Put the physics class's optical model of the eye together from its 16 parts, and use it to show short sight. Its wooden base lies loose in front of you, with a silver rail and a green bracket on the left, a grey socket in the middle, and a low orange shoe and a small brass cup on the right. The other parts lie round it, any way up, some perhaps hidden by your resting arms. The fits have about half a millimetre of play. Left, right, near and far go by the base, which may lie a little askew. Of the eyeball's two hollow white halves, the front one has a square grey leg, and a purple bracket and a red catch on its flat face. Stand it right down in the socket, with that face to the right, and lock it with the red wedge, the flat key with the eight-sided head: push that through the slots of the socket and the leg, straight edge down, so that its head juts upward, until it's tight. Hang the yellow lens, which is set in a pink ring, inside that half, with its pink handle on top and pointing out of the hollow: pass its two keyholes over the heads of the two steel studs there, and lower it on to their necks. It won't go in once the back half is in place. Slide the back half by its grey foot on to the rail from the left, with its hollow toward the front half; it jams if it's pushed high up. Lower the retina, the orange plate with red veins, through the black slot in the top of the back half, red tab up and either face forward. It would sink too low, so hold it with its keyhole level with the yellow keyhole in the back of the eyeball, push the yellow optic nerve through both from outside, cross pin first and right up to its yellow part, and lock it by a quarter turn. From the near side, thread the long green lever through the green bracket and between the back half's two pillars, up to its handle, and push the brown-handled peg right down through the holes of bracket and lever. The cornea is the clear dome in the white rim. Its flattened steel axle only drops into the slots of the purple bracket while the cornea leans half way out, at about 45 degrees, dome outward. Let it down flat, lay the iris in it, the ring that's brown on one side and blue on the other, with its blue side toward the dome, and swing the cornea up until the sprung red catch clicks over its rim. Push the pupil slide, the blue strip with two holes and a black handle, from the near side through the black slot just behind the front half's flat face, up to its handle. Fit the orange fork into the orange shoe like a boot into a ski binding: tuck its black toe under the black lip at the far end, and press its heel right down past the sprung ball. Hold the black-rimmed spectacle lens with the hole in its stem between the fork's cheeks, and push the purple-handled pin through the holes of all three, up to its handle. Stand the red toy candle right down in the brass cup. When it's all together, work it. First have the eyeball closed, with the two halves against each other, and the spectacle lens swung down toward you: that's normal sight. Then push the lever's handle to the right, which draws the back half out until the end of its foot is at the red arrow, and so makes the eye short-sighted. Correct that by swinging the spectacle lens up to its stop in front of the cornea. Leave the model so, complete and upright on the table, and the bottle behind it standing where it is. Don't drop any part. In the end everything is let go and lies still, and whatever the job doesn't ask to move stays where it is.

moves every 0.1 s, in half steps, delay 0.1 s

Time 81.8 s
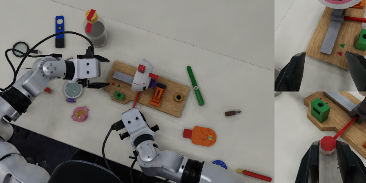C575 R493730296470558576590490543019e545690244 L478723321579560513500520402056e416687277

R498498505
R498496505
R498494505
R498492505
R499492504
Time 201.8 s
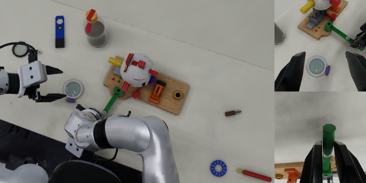C575 R472729289514597521416501554013e500657270 L451705308580558515519499402056e403656261

R501498504
hold
R501498504
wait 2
R503498508
R507498513
R507498514
R509500514
R510500516
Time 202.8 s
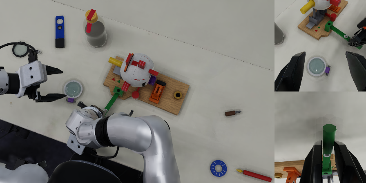C575 R473728292514597521416501554013e501657270 L451705308580558515519499402056e403656261

R510500516
R509500514
R511500513501500497490
R512500515
R512500517
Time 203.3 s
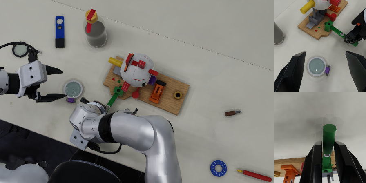C575 R474729294514597521415501553013e502657270 L451705308580558515519499402056e403656261

R512500515
R512500515
R512500515
R512500517
R512500515
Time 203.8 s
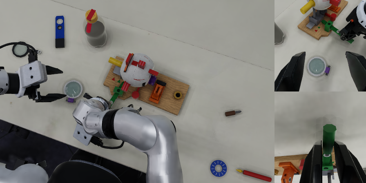C575 R476729297515597522415501553013e504658270 L451705308580558515519499402056e403656261

R512500515
R512500515
R512500515502500499490
R511500513
R515500518
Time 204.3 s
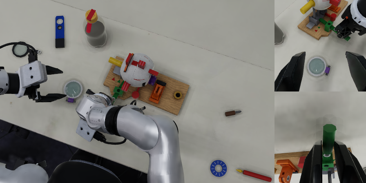C575 R478729299515597521415501552013e505658271 L451705308580558515519499402056e403656261

R500500500500500500490
R500500500
R495500493
R496500495
R496500495
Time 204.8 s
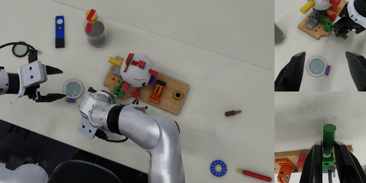C575 R479729301514596523415500553013e505658271 L451705308580558515519499402056e403656261

R499500498
R501500504
R502500506
R505500509
R508500510
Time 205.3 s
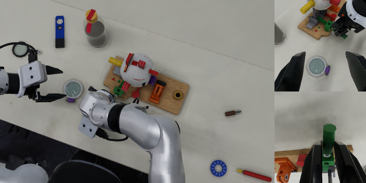C575 R479729301514597522415501553013e505659271 L451705308580558515519499402056e403656261

R508500512
R512500515502500499490
R512500515
R506500511
R504500505
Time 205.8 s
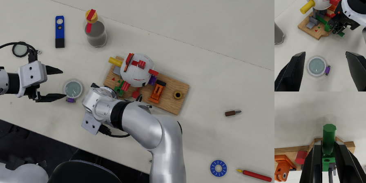C575 R481729304514596522415500552013e506659271 L451705308580558515519499402056e403656261

hold
hold
hold
R500500500
R501500502
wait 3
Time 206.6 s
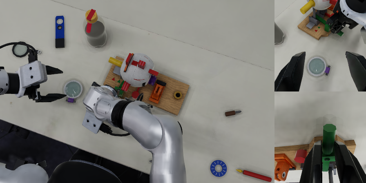C575 R481729304514596522415501552013e506659271 L451705308580558515519499402056e403656261

hold
hold
R501500502501500497490
hold
hold
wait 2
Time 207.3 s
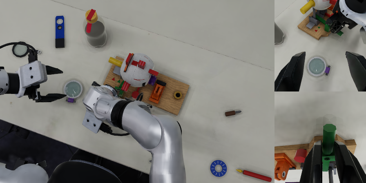C575 R481729304515596523415501552013e506659271 L451705308580558515519499402056e403656261

R501498502
R501498504
hold
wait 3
R501500502500500500514
R501500502500500500513
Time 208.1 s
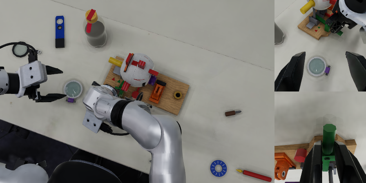C575 R481729305515596523415501552019e506659271 L451705308580558515519499402056e403656261

R501500502501500502511
R499502496
R499502496
R496502495
R497502497
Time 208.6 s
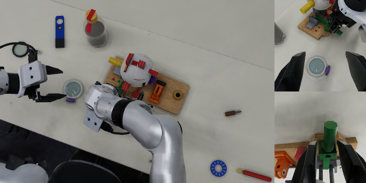C575 R482729305516596523415501552025e507659271 L451705308580558515519499402056e403656261

R496488495
R495472491
R502458482501504502500
R512454474499510503500
R535470460499518503500
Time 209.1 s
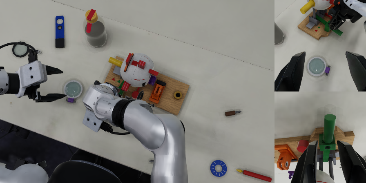C575 R483722304516596525415500553025e509655270 L451705308580558515519499402056e403656261

R550486450497522503500
R558496448497522503500
R562498448497522503500
R568500451498522501500
R572502451498524501500
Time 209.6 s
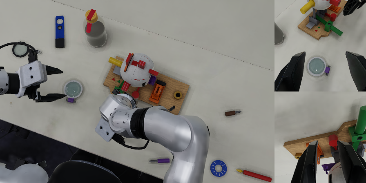C575 R496720295518596521426499567025e519648268 L451705308580558515519499402056e403656261

R547504464497514499500
R552504473497516499500
R562506478496518499500
R581504478496524501500
R555508481496514501500
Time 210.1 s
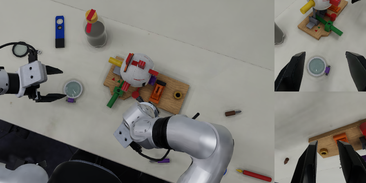C575 R511719290521596518437499578025e529646264 L451705308580558515519499402056e403656261

R553508483496514501500
R564506488498516501500
R582504486498522501500
R555506487496512501500
R554508490496512499500
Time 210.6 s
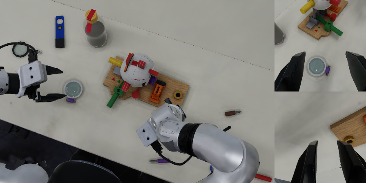C575 R525719288523596515449499586025e539645257 L451705308580558515519499402056e403656261

R564510495496514501500
R584508498498522501500e542514464
R558508497498514501500
R555508506497510499500
R558508515500510500500
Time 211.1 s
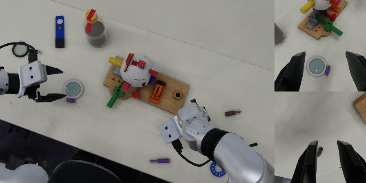C575 R537721288523597511458500591025e545647252 L451705308580558515519499402056e403656261

R579512521500518500500
R556510514498512501500
R557510516498512501500
R559510517498514501500
R566512519500516500500
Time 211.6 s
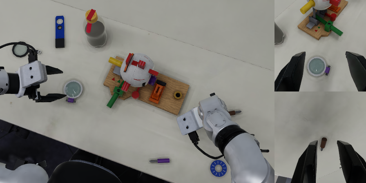C575 R551723291524597508468500595025e547650251 L451705308580558515519499402056e403656261

R555508517500514500500
R534504511500508500500
R525504510499508503500
R522504509499506503500
R522506509501508502500
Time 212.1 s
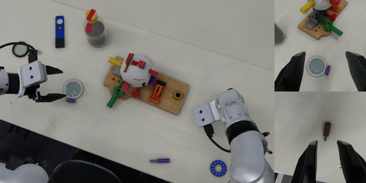C575 R560724294525597506475501597025e547654252 L451705308580558515519499402056e403656261

R518502509501506502500
R513502508501506504500
R513502508501506504500
R513504506501506502500
R513502508
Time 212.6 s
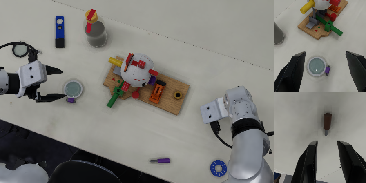C575 R564725295526597505478501598025e547656253 L451705308580558515519499402056e403656261

R508502506
R503500503
hold
hold
hold
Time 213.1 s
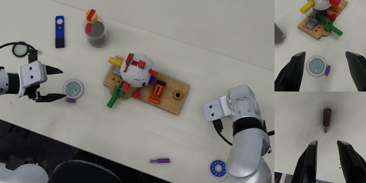C575 R566726296526597505479501598025e546658254 L451705308580558515519499402056e403656261

R503518501501504504500
R507530502
R508528506502504499500
R507522508
R506520506
R508520504
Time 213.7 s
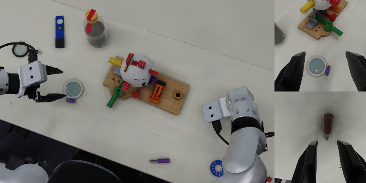C575 R567731296525597504480501598025e546661256 L451705308580558515519499402056e403656261

R506516504
R503514503
R503514503
R503514503
R503512501
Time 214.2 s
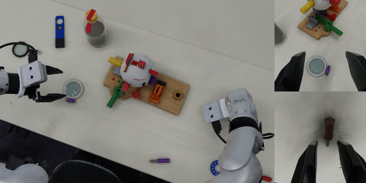C575 R567735296525597504480501598025e545664256 L451705308580558515519499402056e403656261

R503506501502502499490
R502504499500502500490
R501504497500502500493
R501502497
R501502496
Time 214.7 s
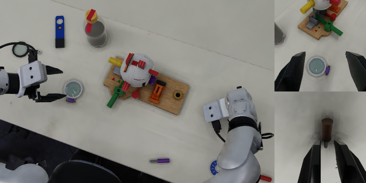C575 R568735297526597505481500598016e545665257 L451705308580558515519499402056e403656261

R501502496
R501502496
R501502497498500501485
R501502497498500501485
R500502500500500500495
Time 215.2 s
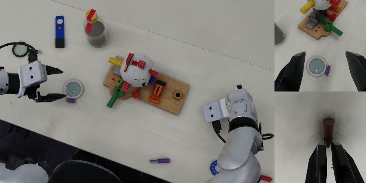C575 R568735297525597505481500598005e545665257 L451705308580558515519499402056e403656261

hold
hold
hold
hold
hold
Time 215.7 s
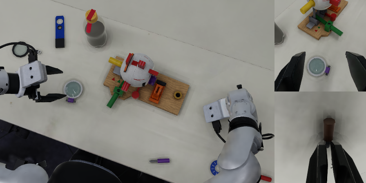C575 R568735297526597505482500598005e545664256 L451705308580558515519499402056e403656262

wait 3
R499488498 L514498493500506494500
R499472498 L528496488499512485500
R487456498500500506496 L546492480498520475500
R477446502501504510496 L555488476498524471500
R447456500500506523496 L557484476499524468489
R424464501501510532496 L557484476499524466489
